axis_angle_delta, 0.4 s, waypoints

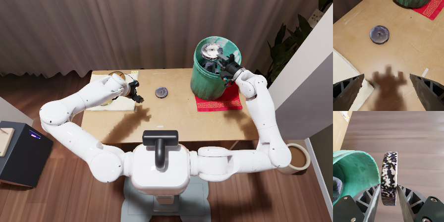R 553 -290 440, 85 50 -16, 14 8 99, 24. L 472 153 198, 30 -36 -88, -77 -64 0, 73. Camera -191 -34 1238, 47 1 -88, 0 -100 -2

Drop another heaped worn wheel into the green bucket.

right position: 1.7 -1.2 0.8; rotation: 0.24 -0.73 -0.64 0.4; gripper: 0.0
left position: 0.1 0.1 0.1; rotation: 0.95 -0.29 -0.14 0.4; gripper: 7.4
